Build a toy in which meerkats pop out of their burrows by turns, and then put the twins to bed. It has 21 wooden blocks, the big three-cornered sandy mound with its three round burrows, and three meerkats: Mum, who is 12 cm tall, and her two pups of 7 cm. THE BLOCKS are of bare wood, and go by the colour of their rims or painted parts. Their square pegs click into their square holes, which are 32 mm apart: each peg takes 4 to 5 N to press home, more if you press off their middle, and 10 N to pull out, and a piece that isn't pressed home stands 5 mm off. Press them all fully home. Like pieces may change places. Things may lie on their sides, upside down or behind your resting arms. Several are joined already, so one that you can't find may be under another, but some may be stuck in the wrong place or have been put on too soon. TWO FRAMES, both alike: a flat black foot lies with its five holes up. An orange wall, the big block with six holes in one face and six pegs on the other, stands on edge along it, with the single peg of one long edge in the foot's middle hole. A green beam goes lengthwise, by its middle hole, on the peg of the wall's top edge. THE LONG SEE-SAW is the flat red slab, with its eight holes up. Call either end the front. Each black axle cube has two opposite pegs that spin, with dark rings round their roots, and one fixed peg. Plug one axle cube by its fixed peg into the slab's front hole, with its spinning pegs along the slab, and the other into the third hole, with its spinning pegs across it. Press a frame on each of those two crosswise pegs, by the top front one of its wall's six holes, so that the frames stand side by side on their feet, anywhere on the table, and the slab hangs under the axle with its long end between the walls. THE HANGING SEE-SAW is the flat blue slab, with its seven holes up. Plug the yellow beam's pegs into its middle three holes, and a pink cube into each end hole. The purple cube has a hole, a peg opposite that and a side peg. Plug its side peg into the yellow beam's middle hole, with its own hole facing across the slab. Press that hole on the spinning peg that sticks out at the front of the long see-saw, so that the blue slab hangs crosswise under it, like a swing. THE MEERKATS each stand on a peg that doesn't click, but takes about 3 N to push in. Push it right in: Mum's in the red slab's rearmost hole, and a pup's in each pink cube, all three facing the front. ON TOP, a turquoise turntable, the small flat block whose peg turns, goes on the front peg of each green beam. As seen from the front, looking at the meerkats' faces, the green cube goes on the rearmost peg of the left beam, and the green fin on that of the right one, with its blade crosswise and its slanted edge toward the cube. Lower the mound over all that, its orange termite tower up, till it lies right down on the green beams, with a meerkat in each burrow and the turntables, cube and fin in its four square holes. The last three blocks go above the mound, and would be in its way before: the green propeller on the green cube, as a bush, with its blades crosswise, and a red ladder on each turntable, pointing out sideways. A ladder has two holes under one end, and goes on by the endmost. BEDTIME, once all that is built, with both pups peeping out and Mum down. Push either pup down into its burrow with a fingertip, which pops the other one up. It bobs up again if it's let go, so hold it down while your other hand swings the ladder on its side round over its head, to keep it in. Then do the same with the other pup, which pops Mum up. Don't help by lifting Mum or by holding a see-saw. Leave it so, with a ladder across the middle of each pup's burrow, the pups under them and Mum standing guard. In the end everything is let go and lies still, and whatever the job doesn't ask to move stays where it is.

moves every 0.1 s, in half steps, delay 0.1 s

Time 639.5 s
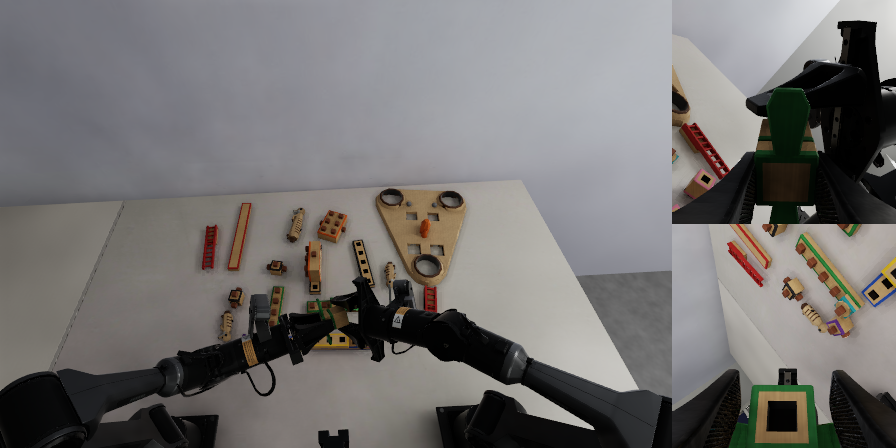C553 R499665322428555542522576438051 L495663317593502538530434431031

R496504495
R496504495
R497504498
R497504498
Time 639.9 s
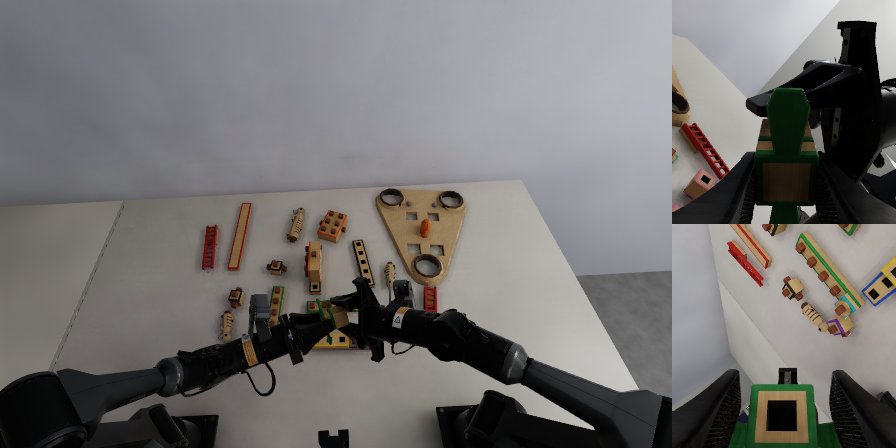C553 R499665322427555541522576438051 L495663317593502538530434431031

R496500495
R494496491501500496500
R493492490
R494488491502500497500
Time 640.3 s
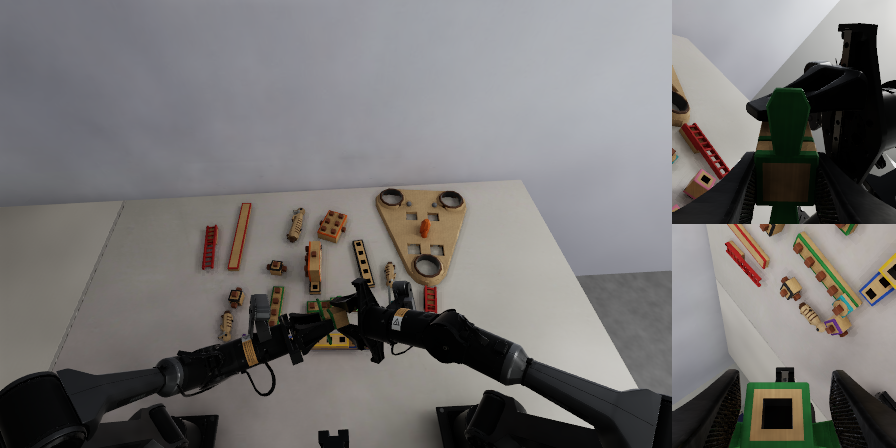C553 R499665321428556541523575438051 L495663317593502538530434431031

R495488494
R496492495
R496494495
R496494495
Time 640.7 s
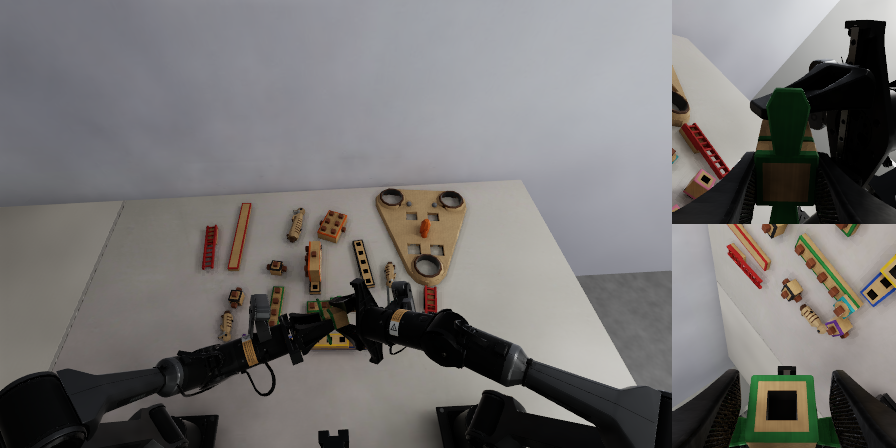C553 R498664321429556543523575438051 L495663317593502538530434431031

R496494495
R498494496
R498494496
R498496496
R498496496
R497496493
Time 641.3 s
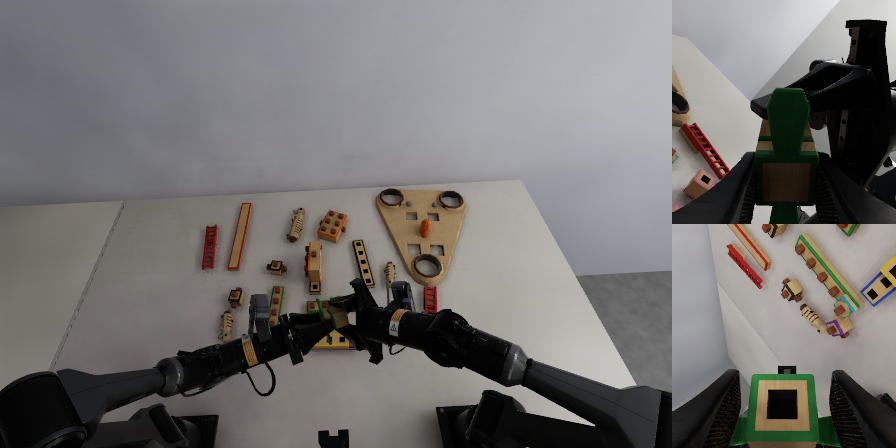C553 R498664321429556543523575439051 L495663317593502538530434431031

R497496493
R496496495
R498494496
R498496496501498498460
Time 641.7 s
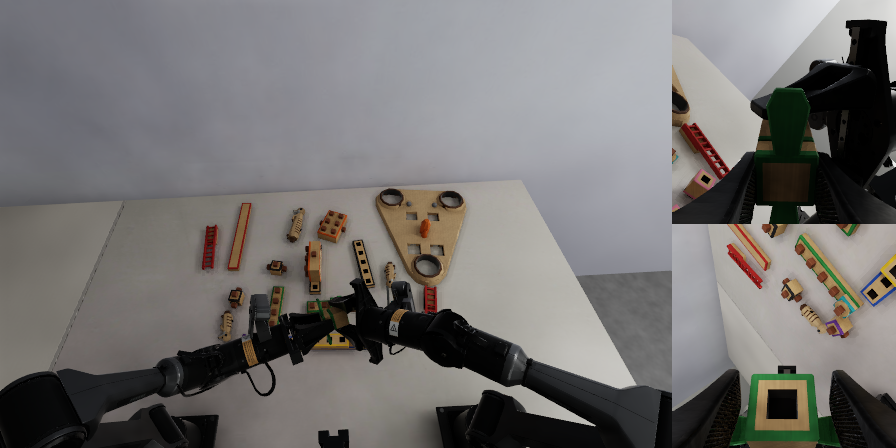C553 R498664321429556543523576439051 L495663317593502538530434431031

R498496496501498498460
R498496496501498498465
R499496494498498499471
R499496494498498499471
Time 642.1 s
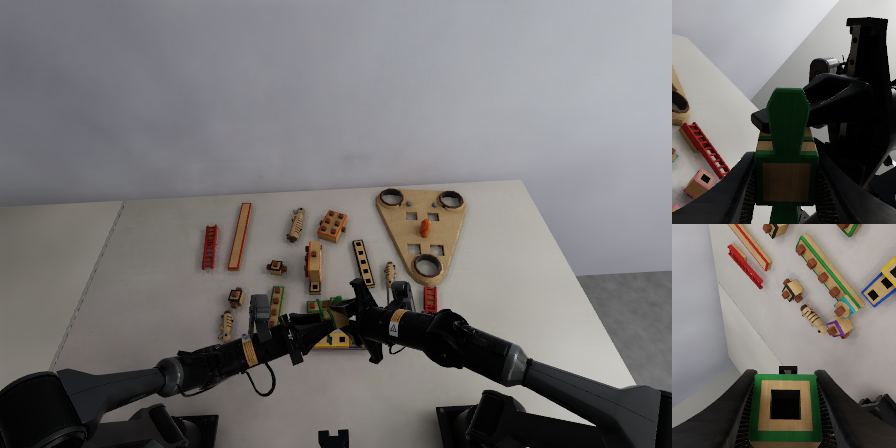C553 R498664321429556543523576439031 L495663317593502538530434431031

R499496494498498499471
R497496493
R497496493
R497496493
R497496493
R499496494
R498496496
R498496496
R497496493
R497496493
R497496493
R499498494
R498496496
R499496494
R504502498501498496490 L497502500
R510506500503498492490 L496502499
R518510506505498489490 L495504496
R526512511508498486490 L492506497
R533510519509500487490 L492506497499500502490
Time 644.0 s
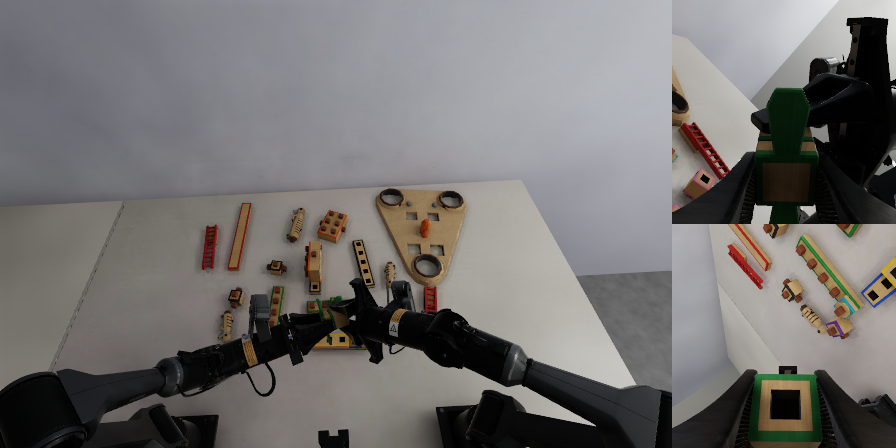C553 R498664321429556543524576440031 L495662317593502537529434431031

R540510524509502487490 L491508496
R542512528509502487490 L489512495
R545514530509504487490 L487514493
R543514529509504487490 L489516492
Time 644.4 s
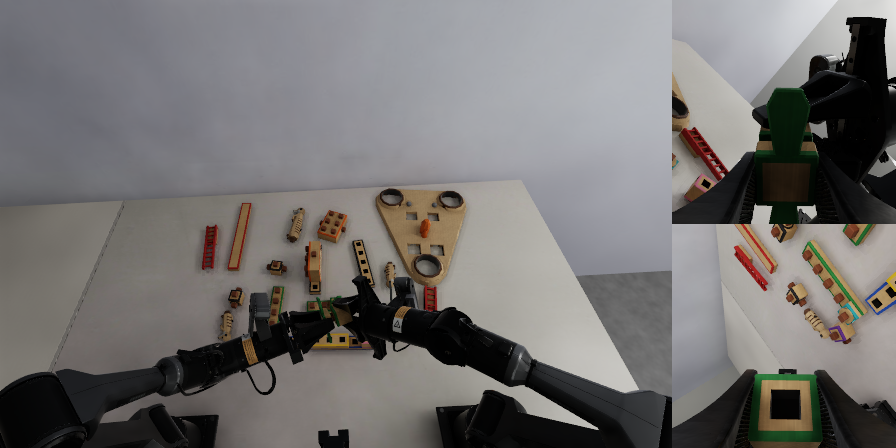C553 R501663324431556545526578443031 L495662318593501538530435430031

R522502511506500495490 L494510491
R514496508504500498490 L496510492
R513494507503500500490 L496510492
R510496503 L496510492
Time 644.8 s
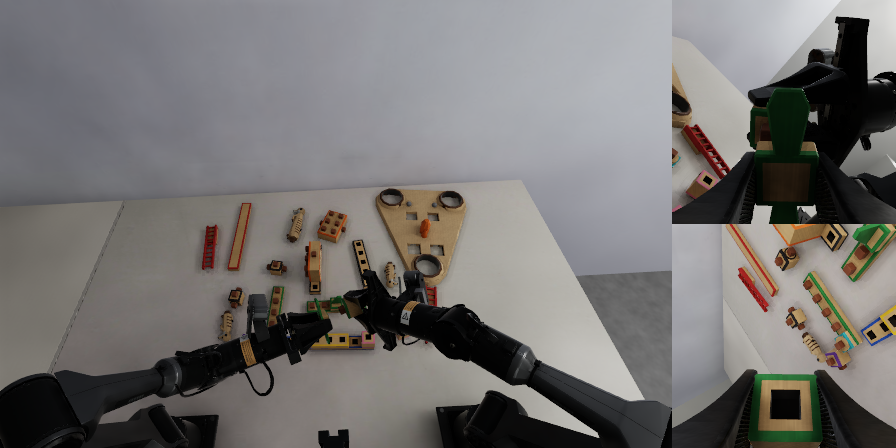C553 R506664327434556549527580446031 L494662317592501538530435430031

R505496496 L496510492
R502500494 L495510494
R502500494 L496510495
R502500494 L497510493
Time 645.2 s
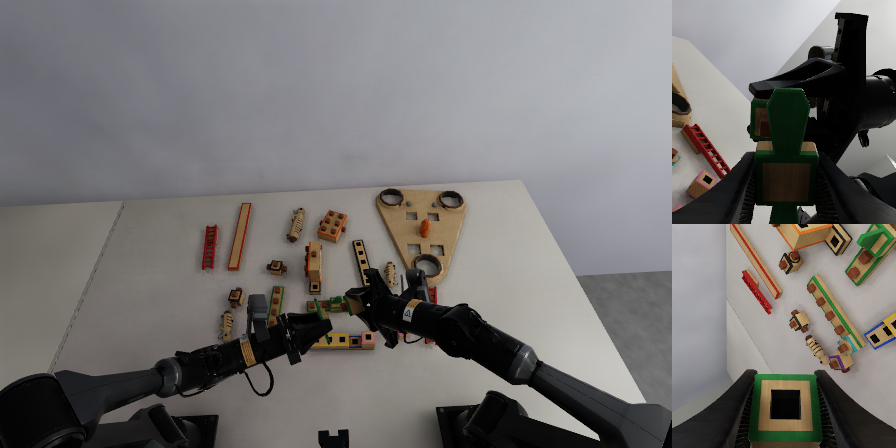C553 R506664328434555550527580447031 L494662317593501538530435430031

R502500494 L496510495
R502500494 L496510495
R502500494 L496510495
R502500494 L496510495
R502500494 L496510495
R502500494 L496508495
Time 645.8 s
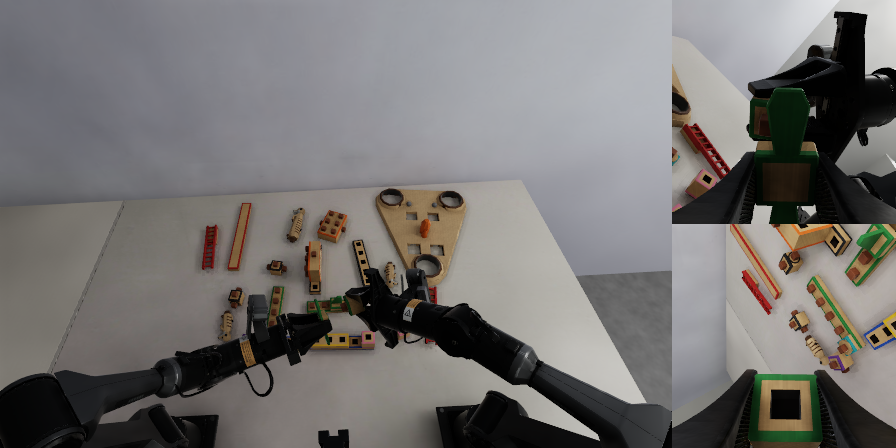C553 R506664328434556550527580447031 L494663317593502538530435430031

R501500496 L498506496
hold
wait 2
R510500503 L494506518501494506490
R520502507 L490512537502488514490
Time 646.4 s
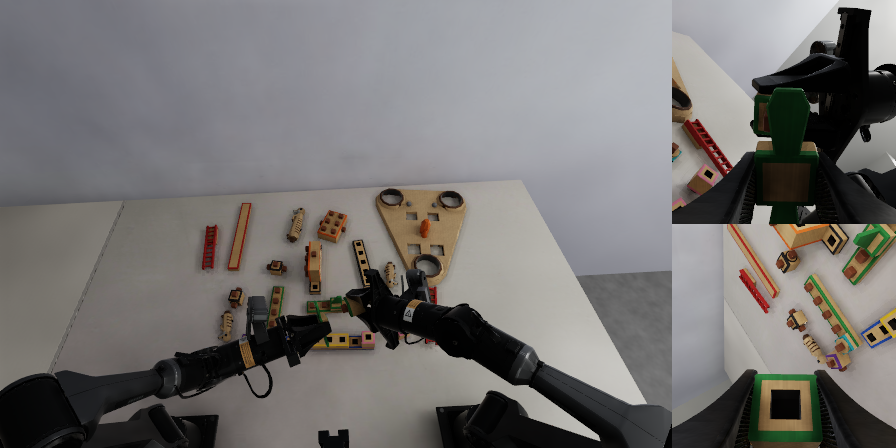C553 R507664328434556549528580446031 L494664317593503538530434431031

R524504508 L483520562504480522490
R525506506498500499490 L477522577505476531490
R518504503 L481516560504480525490
R509502501 L476516561503480527490
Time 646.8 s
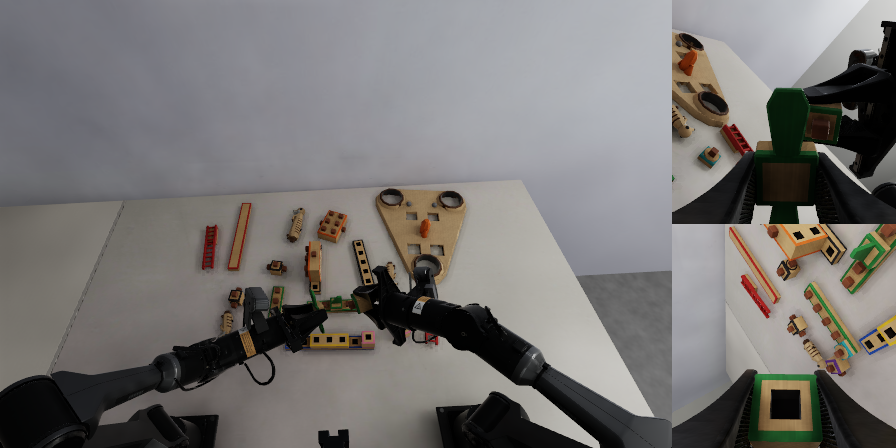C553 R510664330434556550527580446031 L491667325588512547544439434031

L467518567505476528490
L468514561502478524490
L463516562501478526490
L455518569500476527490
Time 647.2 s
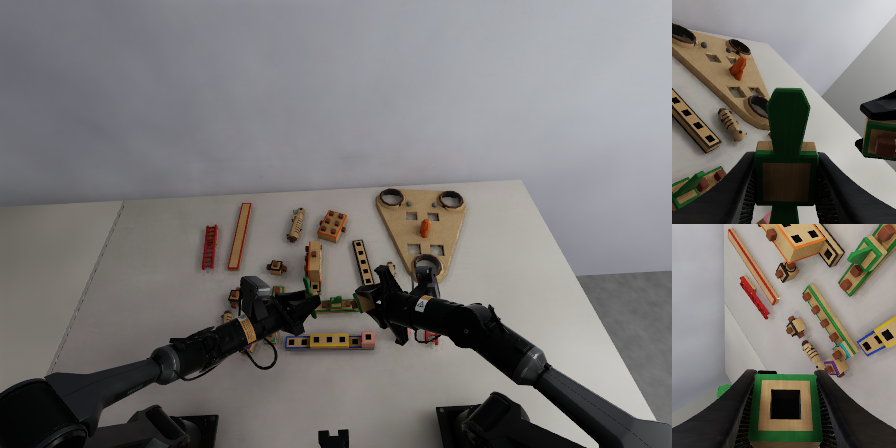C553 R511664330434556549527580446031 L487669333581522555557446438031

L458516561500478524490
L454524558499478526490
L448530559496476529490
L449530554496478526490
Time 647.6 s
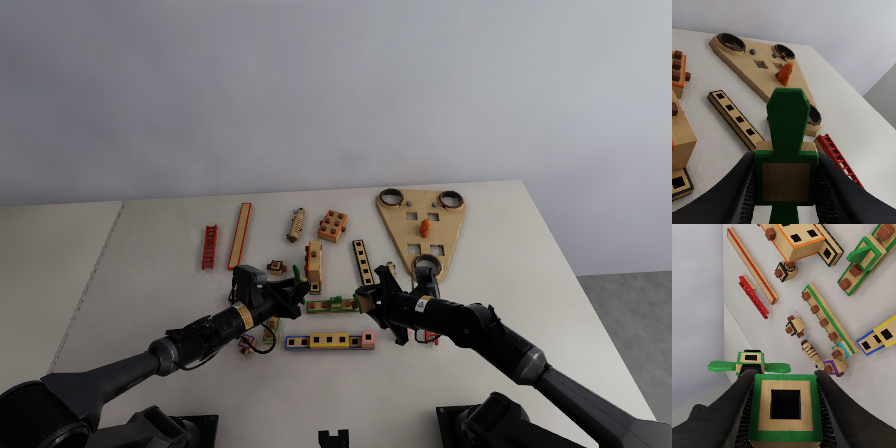C553 R511664330434557549527579446031 L479672343569532565572455447031

L444538554493478527490
L439542554492478529490
L442540550490478527490
L438544544487478528490
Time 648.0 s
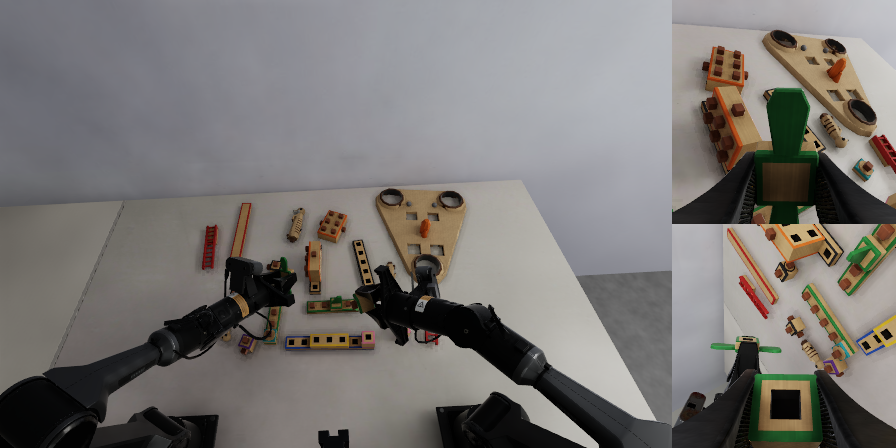C553 R511664330434557549527579446031 L470677351555543571583465457031

L432546543487478528490
L436544538487480525490
L432546533484482526490
L429546530481482526490
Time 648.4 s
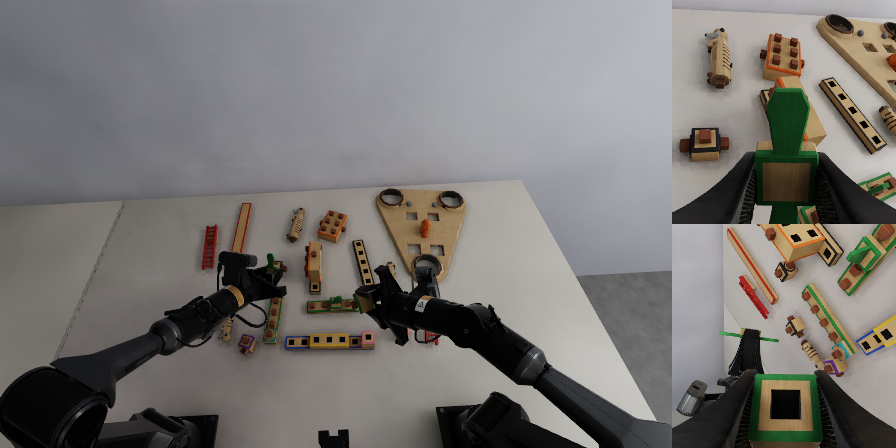C553 R511664330434557549527579446031 L461682356542552574591474467031

L433544525481484526490
L430546519479484526490
L425548515477484528490
L432544513480486525490
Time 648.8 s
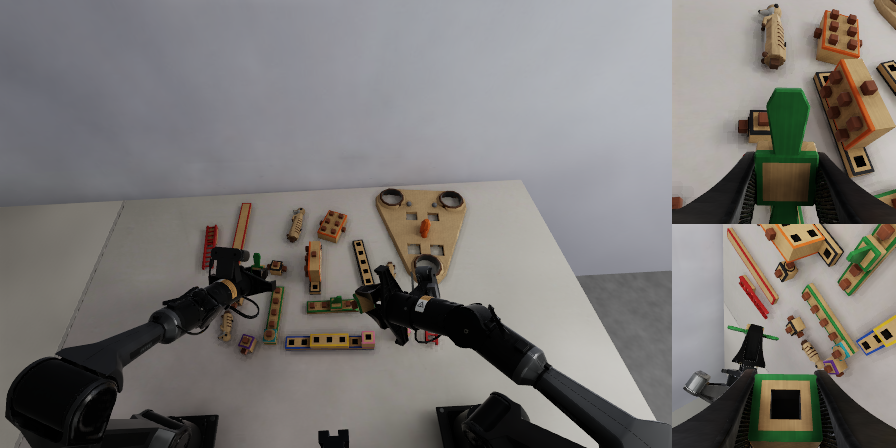C553 R511664330434557549527579446031 L449689361526565571597484479031

L429544506475486524490
L424546502472486525490
L432542498473488520490
L431544490469488519490
